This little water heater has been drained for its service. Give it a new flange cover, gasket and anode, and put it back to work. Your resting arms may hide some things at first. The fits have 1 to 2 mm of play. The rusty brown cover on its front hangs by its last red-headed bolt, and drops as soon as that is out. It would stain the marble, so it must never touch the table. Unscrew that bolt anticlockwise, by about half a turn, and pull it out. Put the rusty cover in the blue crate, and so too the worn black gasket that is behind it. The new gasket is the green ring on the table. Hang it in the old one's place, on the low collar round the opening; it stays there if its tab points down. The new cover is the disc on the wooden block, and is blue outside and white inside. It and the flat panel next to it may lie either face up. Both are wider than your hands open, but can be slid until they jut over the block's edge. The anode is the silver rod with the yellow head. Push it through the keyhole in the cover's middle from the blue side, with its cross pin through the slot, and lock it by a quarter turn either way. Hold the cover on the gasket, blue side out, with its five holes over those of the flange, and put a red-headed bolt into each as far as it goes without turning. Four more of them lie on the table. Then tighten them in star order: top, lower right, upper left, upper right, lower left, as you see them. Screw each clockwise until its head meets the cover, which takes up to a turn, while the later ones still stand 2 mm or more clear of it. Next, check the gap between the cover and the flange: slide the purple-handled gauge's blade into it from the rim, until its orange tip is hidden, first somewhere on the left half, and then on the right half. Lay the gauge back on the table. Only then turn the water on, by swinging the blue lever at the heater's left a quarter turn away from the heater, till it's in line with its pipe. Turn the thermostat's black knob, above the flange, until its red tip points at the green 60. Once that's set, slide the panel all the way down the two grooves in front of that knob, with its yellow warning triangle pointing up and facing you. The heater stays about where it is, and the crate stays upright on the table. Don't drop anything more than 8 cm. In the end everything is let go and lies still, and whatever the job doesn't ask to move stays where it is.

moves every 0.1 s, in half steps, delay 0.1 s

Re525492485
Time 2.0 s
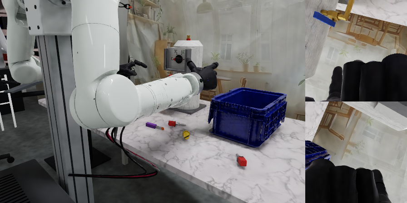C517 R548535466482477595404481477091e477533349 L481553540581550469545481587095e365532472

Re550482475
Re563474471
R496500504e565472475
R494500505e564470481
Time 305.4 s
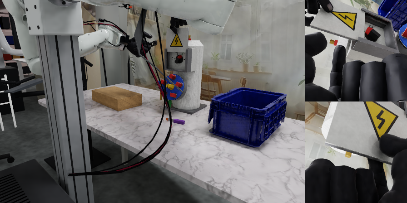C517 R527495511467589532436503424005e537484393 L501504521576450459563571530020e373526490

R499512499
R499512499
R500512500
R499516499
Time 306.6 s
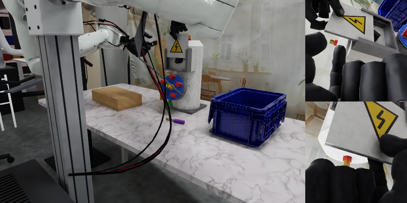C517 R527502511467589532436503424005e537487391 L501504521576450459563571530020e373526490

R499512499
R499512499
R500514500
R500518497
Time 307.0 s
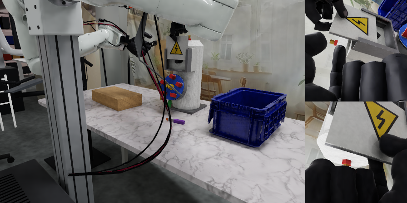C517 R527504511467589532436503424005e536488391 L501504521576450459563571530020e373526490

R500516497
R500516497
R500516500
R500516500
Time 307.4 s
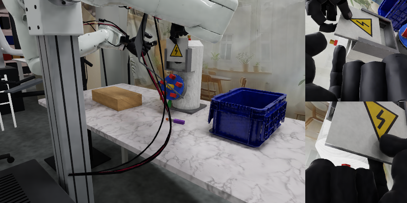C517 R527507511467589532436503424005e536489391 L501504521576450459563571530020e373526490

R501516499
R500516497
R500516497
R501516499
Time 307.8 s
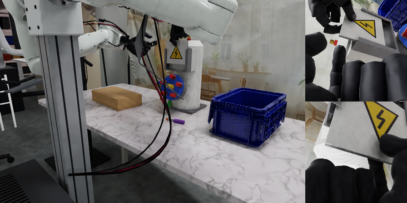C517 R527509511467589532436503424005e536490390 L501504521576450459563571530020e373526490

R501518499
R501516499
R500500500
R500500500500500500499
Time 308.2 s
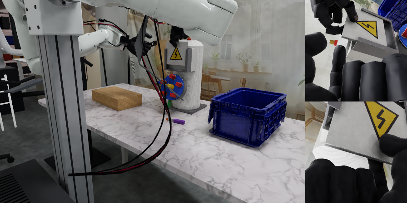C517 R527510511467589532436504424005e536491390 L501504521576450459563571530020e373526490

hold
hold
R500506500
R501512499
R500516497
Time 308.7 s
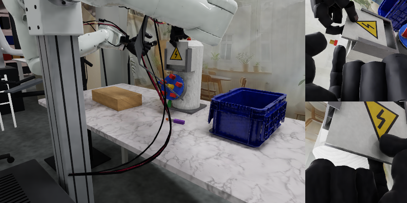C517 R527510512467589532436504423005e536491390 L501504521576450459563571530020e373526490

R500520497
R500500500500500500499
hold
hold
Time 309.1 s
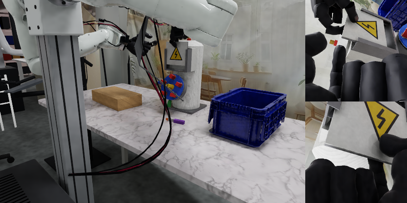C517 R527510512467588533436505423005e536491389 L501504521576450459563571530020e373526490

hold
R500506500
R500510500
R500512500
R497516491
R500500500
R500500500
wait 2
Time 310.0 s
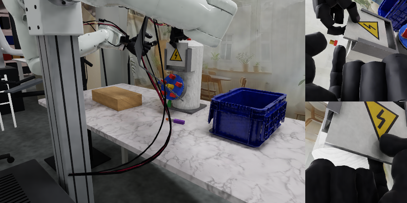C517 R527511511467589533436504423005e536492389 L501504521576450459563571530020e373526490

hold
R499498499501500499514
R497498497501500499508
R497500497500500500508
R497500497500500500506
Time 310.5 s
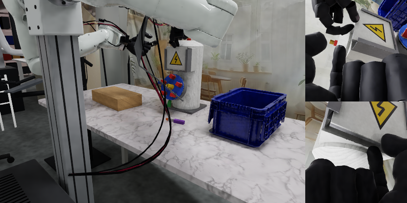C517 R527511511468589533436505423008e536492389 L501504521576450459563571530020e373526490

hold
hold
R500484497
R500464497
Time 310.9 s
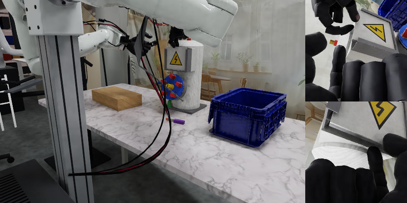C517 R526511511467589533436505423011e536491389 L501504521576450459563571530020e373526490

R500448500
R500446500
R499466501
R499484501
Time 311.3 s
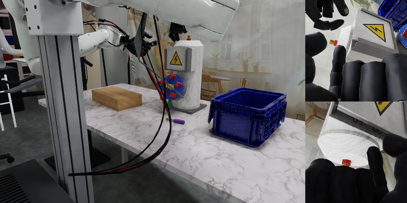C517 R527503510467589533436505423011e537489390 L501504521576450459563571530020e373526490

R497498500
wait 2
R520498481500506500500
R544498462500512500500
R554500455500514500500
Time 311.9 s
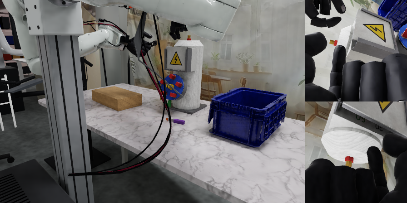C517 R529502508469589534434505425011e537488388 L501504521576450459563571530020e373526490

R550502454500514500500
R551502452500516500500
R550502456500514500500
R548502455501514501500
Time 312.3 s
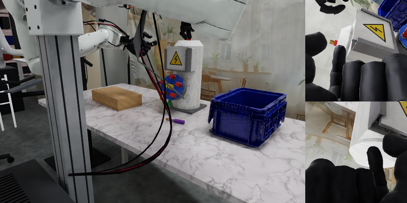C517 R540502499472589537426506433011e538487378 L501504521576450459563571530020e373526490

R553502454501516501500
R551502455500514500500
R550500456500514500500
R551500455500514500500
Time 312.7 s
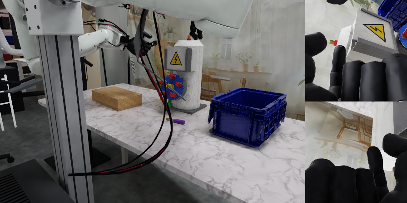C517 R550502490476588540420505440011e538486370 L501504521576450459563571530020e373526490

R548500458500512500500
R529500473500508500500
R522500480500506500500
R522502480500506500500
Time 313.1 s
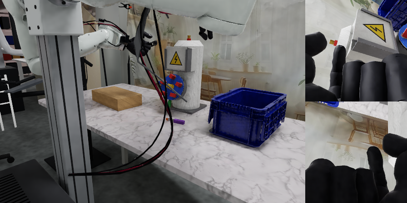C517 R558502483479588542416505447011e538485364 L501504521576450459563571530020e373526490

R526502478500508500500
R519502482500506500500
R515500486
R513500488500504500500
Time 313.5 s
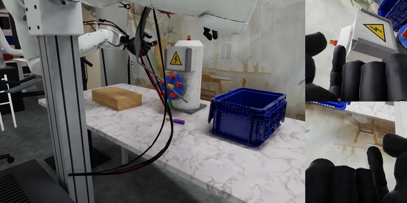C517 R562502479481588543414505450011e537484361 L501504521576450459563571530020e373526490

R513500491
R512502489500504500500
R512502489
R510502490
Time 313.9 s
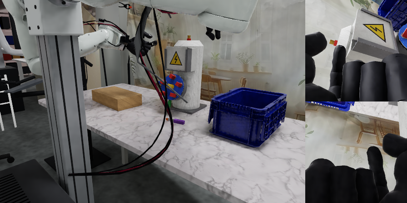C517 R564502477482588543412505452011e537484360 L501504521576450459563571530020e373526490

R507500496
R504502499
hold
hold
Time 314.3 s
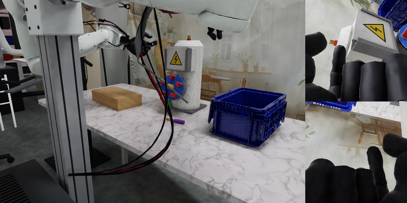C517 R565502476482588543412505452011e537484359 L501504521576450459563571530020e373526490

hold
hold
hold
hold
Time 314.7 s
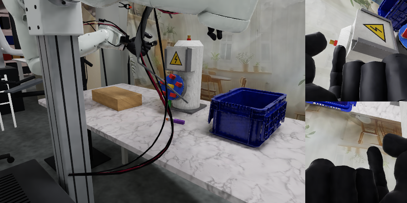C517 R566502476482588543412505452011e537484359 L501504521576450459563571530020e373526490

hold
hold
hold
hold
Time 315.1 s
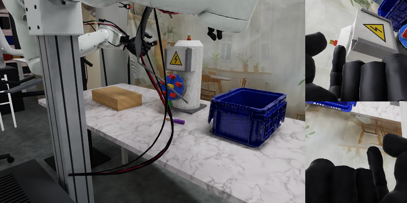C517 R566502476482588543412505452011e537484359 L501504521576450459563571530020e373526490

hold
hold
hold
hold
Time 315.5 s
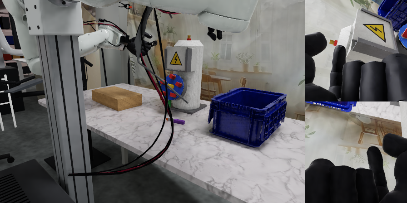C517 R566502476482588543412505452011e537484359 L501504521576450459563571530020e373526490

done
